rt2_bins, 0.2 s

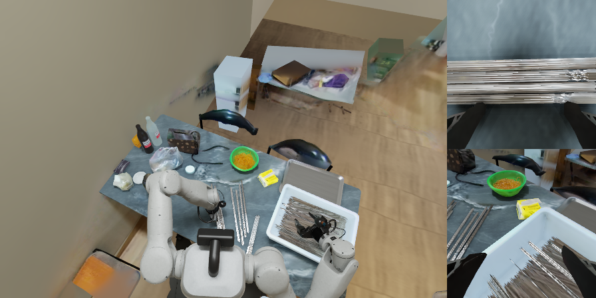R 255 -403 275, 75 32 -58, 37 -93 -3, 82. L 339 40 14, 2 -8 -100, -98 -22 0, 82. Camera -113 -37 1370, 56 3 -83, 5 -100 0

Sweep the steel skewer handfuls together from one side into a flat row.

0 128 128 128 128 128 128 0 129 121 128 127 127 125 0
